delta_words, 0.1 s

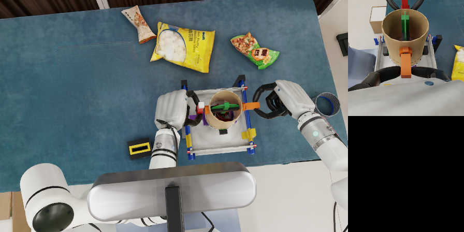R 218 775 208, -76 65 -6, -7 1 100, 15, tips 2 103 114, -13 119 145, -18 69 92, -34 75 80, -50 77 69. L 69 778 195, 76 64 11, -12 -2 99, 19, tips -2 99 115, 17 119 145, 21 69 88, 37 74 78, 53 78 69. Camera 1119, 0 97 23, 100 0 0

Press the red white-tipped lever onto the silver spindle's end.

R left 4 near 1 tipaway 0 close 15t500500501i500499500 L right 2 up 1 near 1 tipaway 0 close 19t500500500m500500500
